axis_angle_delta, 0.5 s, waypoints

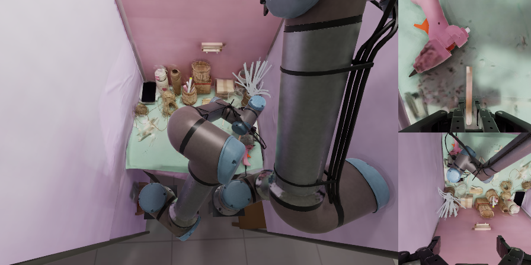R 384 -233 724, 48 0 -88, 1 100 1, 88. L 381 -295 21, 1 0 -100, 38 93 0, 18. Camera -91 3 999, 44 -4 -90, -3 -100 2

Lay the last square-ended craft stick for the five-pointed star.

left position: -0.3 0.1 -0.7; rotation: 0.19 0.98 -0.03 0.5; gripper: 0.8
